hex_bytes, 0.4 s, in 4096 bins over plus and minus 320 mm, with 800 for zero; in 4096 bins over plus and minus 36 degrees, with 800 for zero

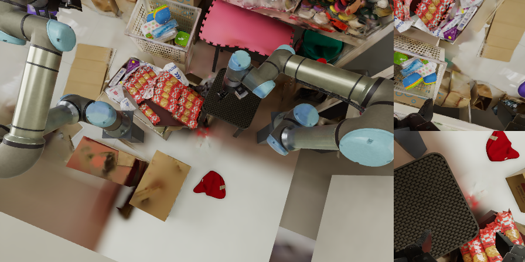R 148 997 386, -5 100 -8, -79 -9 -60, 87. L -504 699 640, 1 87 49, -100 2 -1, 88. Camera 1540, 0 98 20, 100 0 0

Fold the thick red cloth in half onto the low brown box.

84DB099C09709145D5000800800800800800800000
